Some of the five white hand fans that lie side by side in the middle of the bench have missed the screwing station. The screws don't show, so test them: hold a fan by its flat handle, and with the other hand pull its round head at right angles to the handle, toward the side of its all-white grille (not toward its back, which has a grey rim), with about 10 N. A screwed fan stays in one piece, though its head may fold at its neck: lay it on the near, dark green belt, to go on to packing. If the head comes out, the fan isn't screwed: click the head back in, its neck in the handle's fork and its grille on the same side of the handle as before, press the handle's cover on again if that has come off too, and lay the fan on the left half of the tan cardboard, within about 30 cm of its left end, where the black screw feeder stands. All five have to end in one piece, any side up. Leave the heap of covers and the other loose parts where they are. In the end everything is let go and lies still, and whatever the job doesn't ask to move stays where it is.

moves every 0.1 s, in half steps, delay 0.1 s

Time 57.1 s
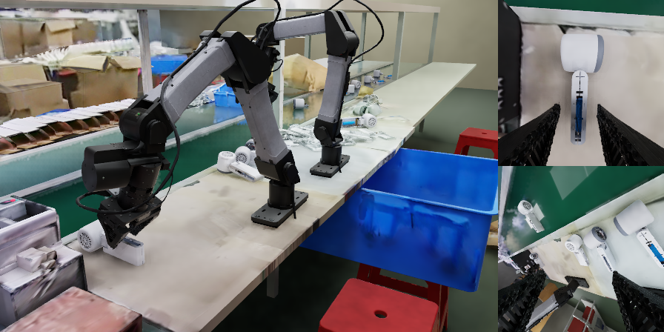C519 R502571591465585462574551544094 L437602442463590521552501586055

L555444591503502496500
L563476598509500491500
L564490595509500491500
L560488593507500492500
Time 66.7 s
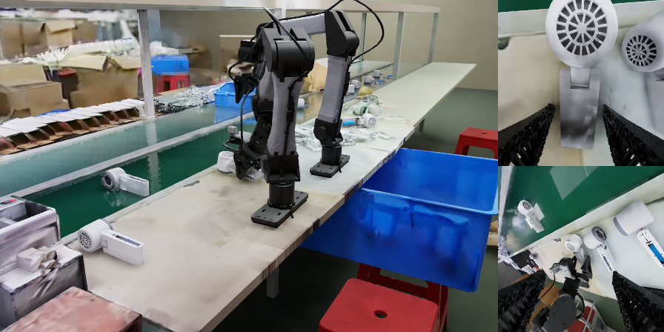C519 R502571591465585462575551543094 L498612555466591524562502578071

L500500500500502500460
L500500500500500500460
L500500500500500500460
L500500500500500500460
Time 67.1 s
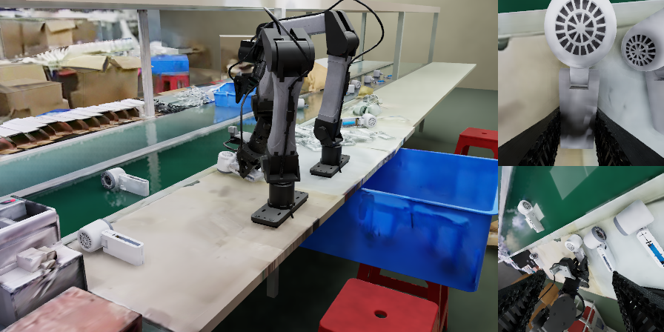C519 R502571591465585462575551543094 L498612555466591525563502578041

L500500500500500500460
L500500500500500500460
L500488500
L500476500
L498448501
L496418502
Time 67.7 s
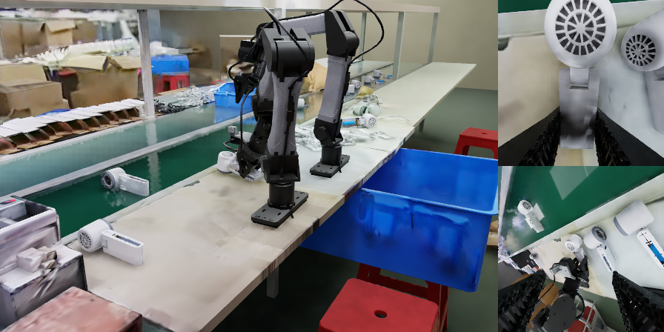C519 R502571591465585462575551543094 L498612555467591524563503578041

L488396507502506508490
L480388509503510514490
L466412500496516523490
L453434494491520533490
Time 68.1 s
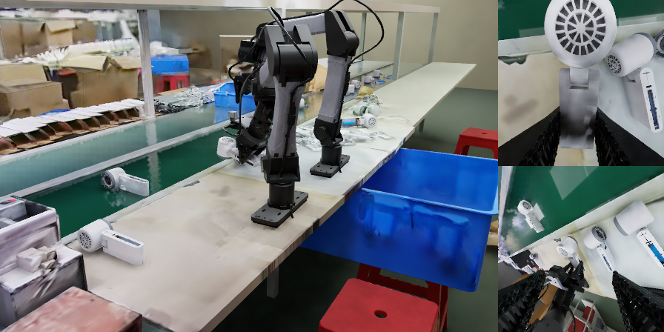C519 R502571591465585462575551543094 L498600557466590527566503575041

R494500497 L437450494490522540490
R487500493 L427454499493526545490
R465498483 L421452505496528550490
R443498475 L420454512499530553490
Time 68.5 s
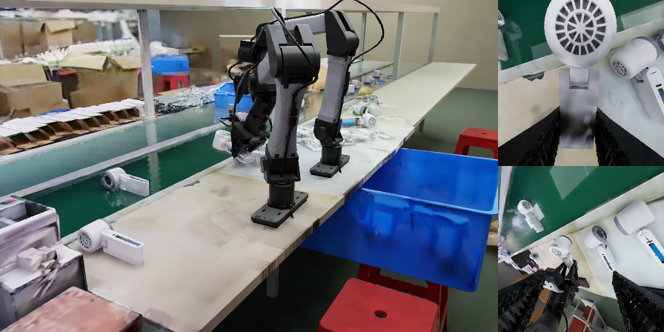C519 R502571590465585461575550543094 L491596556457587525574518565041

R420498471 L427460513500528550490
R409504475 L432460517503524546490
R409508479501506502500 L438456520506520540490
R429508491503508501500 L450456521508514532490
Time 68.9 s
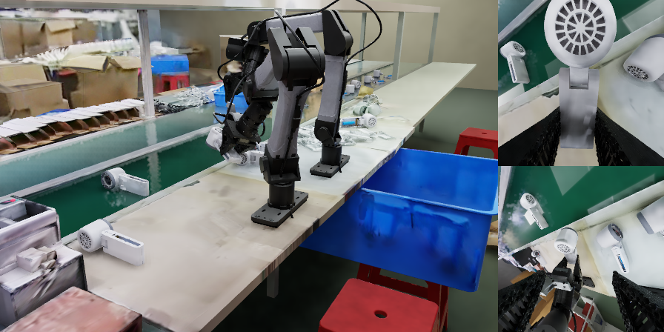C519 R493570583467585459574550545094 L484596556446579528578535551041

R436508496504508503500 L456456520511510528490
R442506498504508503500 L462458518512508525490
R441508496504506503500 L462460514512506525490
R445508496 L464460513513504523490
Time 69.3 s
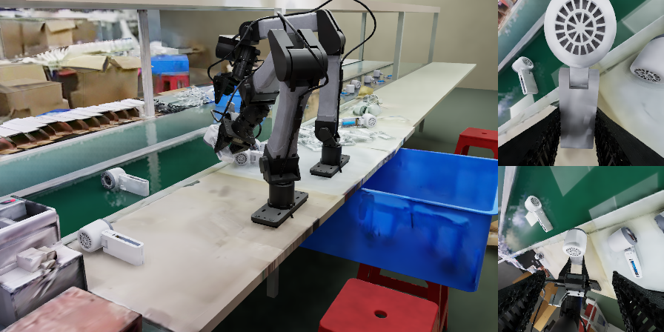C519 R486569580467585459575550544094 L480595557442575532579543544041

R452510499 L467460514513502520490
R457510501 L471458514515500519490
R460510502 L473460513514500517490
R460510502 L472460511516498516490
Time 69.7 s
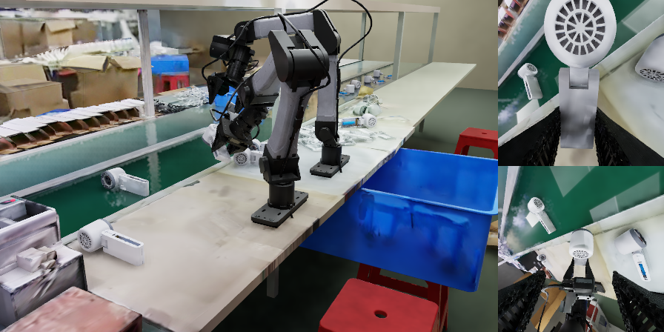C519 R482569578467585459575550543094 L478595557440572534579547540041

R460510502 L472460511516498516490
R460510502 L472460511516498516490
R463510504 L475462512515498515490
R469510506 L476462511516496512490
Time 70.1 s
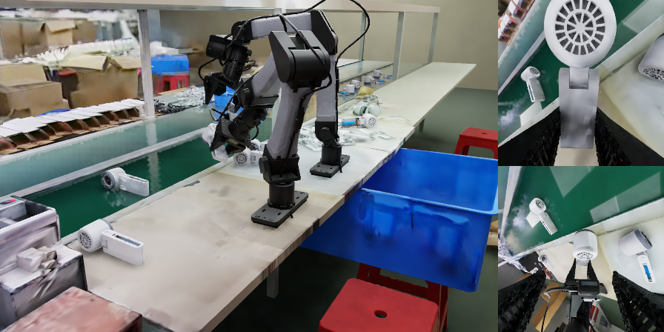C519 R480569577467585460576550542094 L477595557438570535578550537041

R472512506 L479462512517494511490
R474512507 L481464511516494509490
R474512507 L482464510516494509490
R479510507 L482464510516494509490
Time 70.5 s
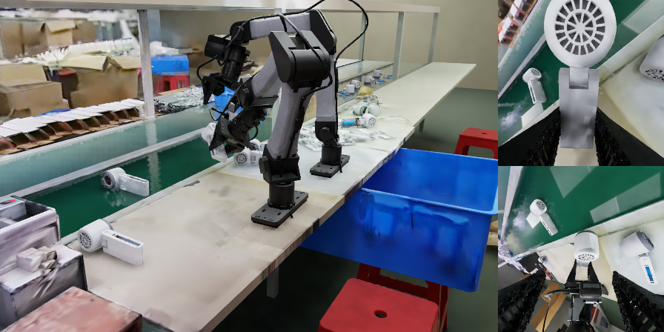C519 R478570577466585460576550542094 L477594557438570536578551537041

R487504505 L484468509514494508490
R492500502 L488478507510496506490
L493488504504496503490
L496494502
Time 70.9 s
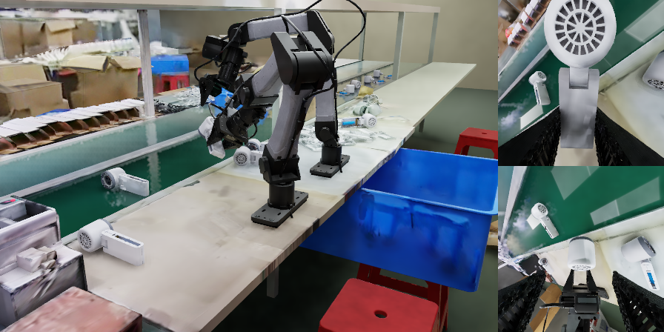C519 R476571578465585462575550543094 L475591558435565538575551542041

L499496503
L501496502
L501496502
L502496504
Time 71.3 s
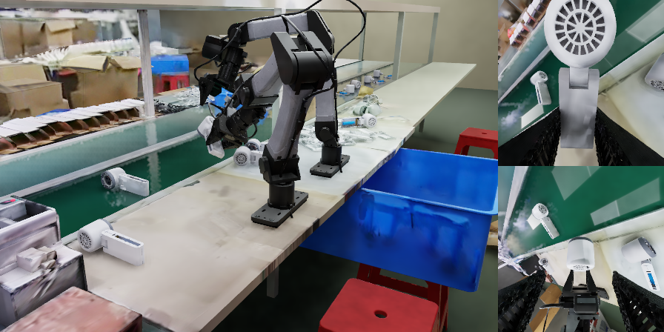C519 R476571578465585462575550543094 L474590558434565538575552542041

L502496504
L501496502
L502496504
L502496504
hold
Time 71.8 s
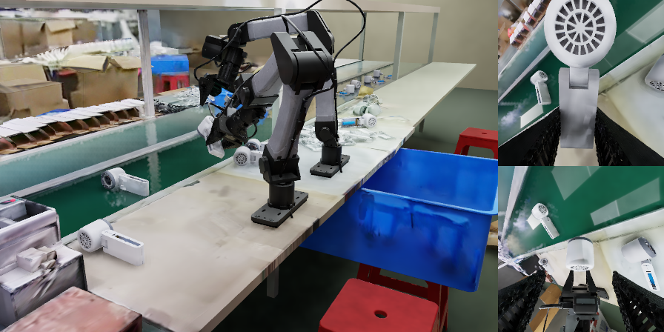C519 R476571578465585462575550543094 L474590558434565538574551543041

hold
L501504497
L501506497
L501504497
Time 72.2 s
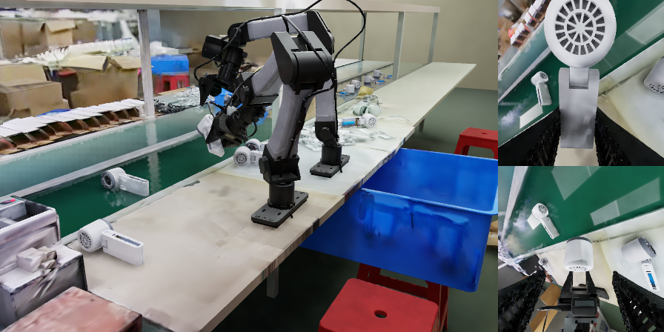C519 R476571578465585462575550543094 L474589559434564538574551543041

L502504499
hold
hold
hold
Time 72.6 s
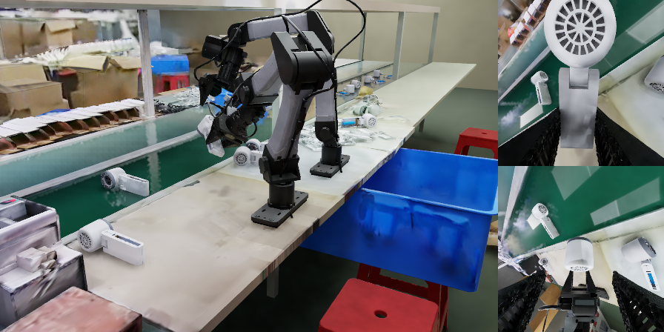C519 R476571578465585462575550543094 L474590558434565538574551543041

R498508496
R493516492
R487532489500498500492
R482542487500498500492
R483550489
R487538493
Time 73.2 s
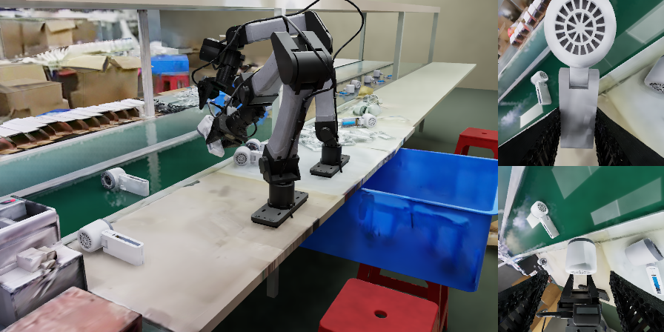C519 R474574576466585461574550544087 L474590558434565538574551543041

R489532497501502502491
R489528497501502502491
R491532496501502502495
R493532495
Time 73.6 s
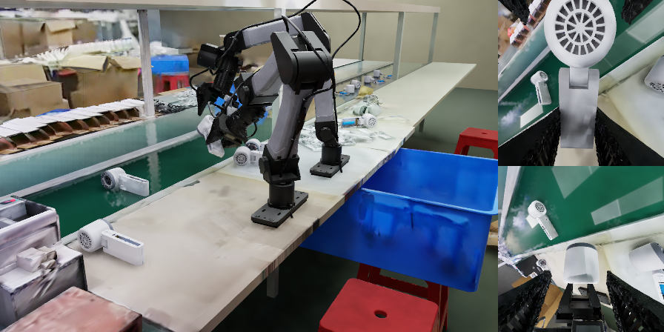C519 R472577574465585461574551544078 L474590558434565538574551543041

R494530497
R494530497
R494530497
R496528497
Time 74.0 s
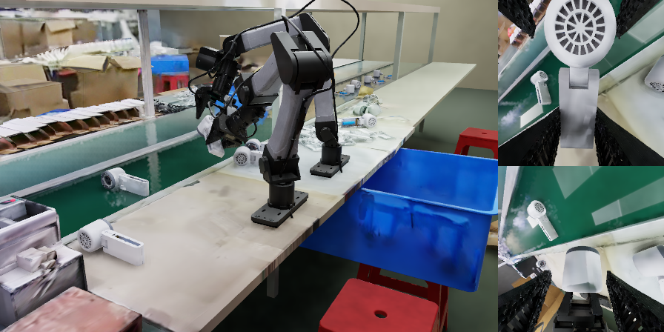C519 R471579573465585461574551544078 L474590558434565538574551543041

R498522501
R501518502
R501516502
R504516503
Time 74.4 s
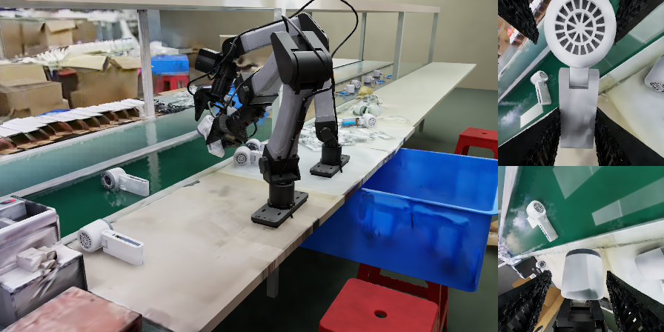C519 R470580573464585461574551544078 L474590558434565538574551543041

R504516503
R503514501
R501508502
hold
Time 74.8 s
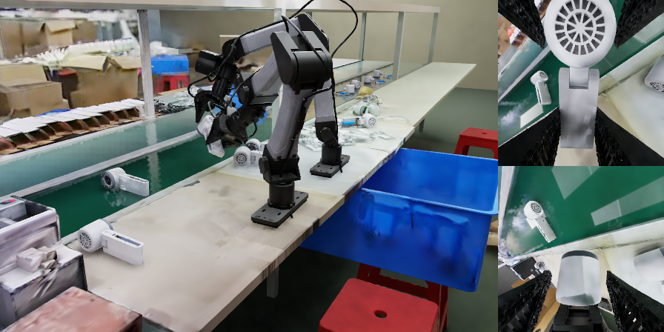C519 R471582573465585461574551544078 L474590558434565538574551543041

hold
hold
hold
R502500499499500498460
